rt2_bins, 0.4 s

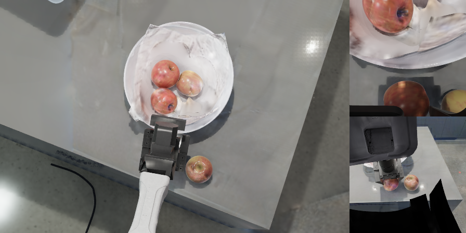R 331 60 58, 40 8 -91, 18 -98 0, 72. Camera 169 -31 1301, 23 8 -97, 35 -94 0

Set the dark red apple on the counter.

0 128 128 131 128 126 128 0
